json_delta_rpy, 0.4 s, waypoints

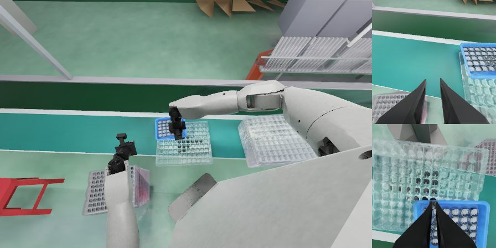R 464 -141 103, -30 17 -94, 50 87 0, 8. L 592 118 143, 65 -39 -65, -52 -86 0, 29. Base. Head -38 63. Camera 185 10 900, 35 -27 -89, -62 -78 -1

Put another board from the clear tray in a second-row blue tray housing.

{"right": {"position": {"x": 64.5, "y": 8.3, "z": -0.6}, "rotation": {"roll": -0.1, "pitch": 0.3, "yaw": 3.1}, "grip": 0.00}, "left": {"position": {"x": 0.0, "y": 0.2, "z": -0.2}, "grip": 0.33}, "base": {"forward": -0.1, "left": 0.0, "turn_left": 0.0}, "head": {"pan": 0.0, "tilt": 0.1}}
